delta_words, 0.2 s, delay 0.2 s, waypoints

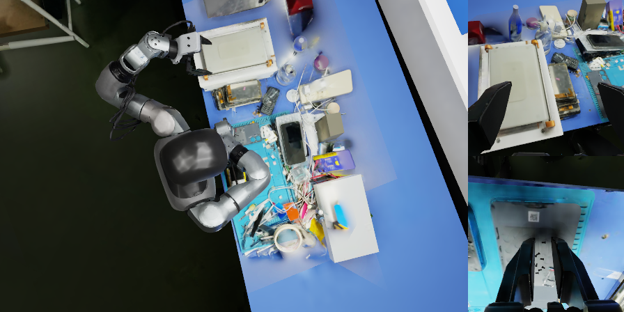R -41 1210 126, 1 100 -2, -27 2 96, 14. L -84 952 327, 82 57 -1, 0 -3 -100, 82. Camera 1225, -1 100 5, 100 1 0

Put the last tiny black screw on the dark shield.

R left 1 down 1 tipaway 1 close 13 L right 0
